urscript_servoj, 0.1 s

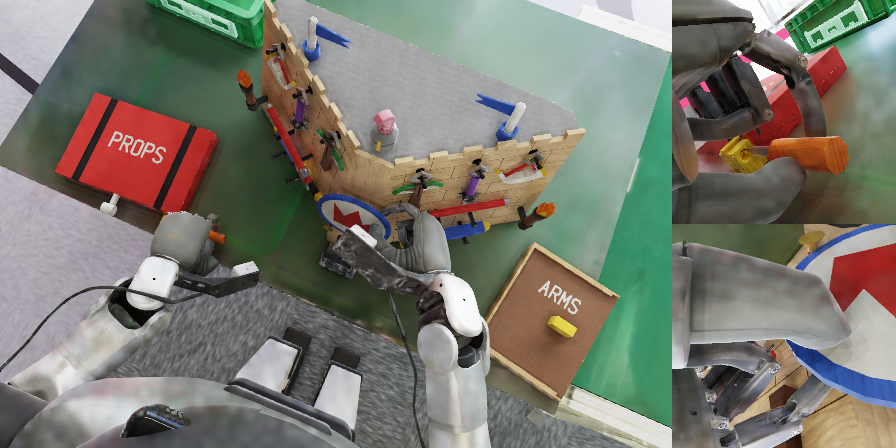R joints -9 1 26 -104 46 31 24, 391 -24 186, -5 71 -71, 99 -7 -13, 17, tips 97 103 120, 79 144 118, 44 105 59, 26 112 67, 5 111 69. L joints 19 12 -17 -104 -82 -12 26, 295 260 25, 22 11 -97, -97 -4 -23, 16, tips 46 -109 135, 37 -146 128, 12 -108 69, -7 -113 76, -29 -111 74. Camera 183 -33 974, 22 9 -97, 36 -93 0
servoj([-0.1542, 0.0209, 0.4526, -1.8108, 0.8002, 0.5465, 0.4239]) # right
rq_move(209) # right
set_thumb([0.097, 0.103, 0.120]) # right
set_index([0.079, 0.144, 0.118]) # right
set_middle([0.044, 0.105, 0.059]) # right
set_ring([0.026, 0.112, 0.067]) # right
set_little([0.005, 0.111, 0.069]) # right
servoj([0.3299, 0.2157, -0.3030, -1.8072, -1.4291, -0.2044, 0.4502]) # left
rq_move(212) # left
set_thumb([0.046, -0.109, 0.135]) # left
set_index([0.037, -0.146, 0.128]) # left
set_middle([0.012, -0.108, 0.069]) # left
set_ring([-0.007, -0.113, 0.076]) # left
set_little([-0.029, -0.111, 0.074]) # left

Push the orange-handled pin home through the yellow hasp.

servoj([-0.1522, 0.0281, 0.4149, -1.8538, 0.7899, 0.5932, 0.4200]) # right
rq_move(198) # right
set_thumb([0.097, 0.104, 0.120]) # right
servoj([0.3234, 0.2348, -0.3563, -1.7579, -1.4488, -0.1188, 0.5151]) # left
rq_move(255) # left
set_thumb([0.046, -0.108, 0.135]) # left
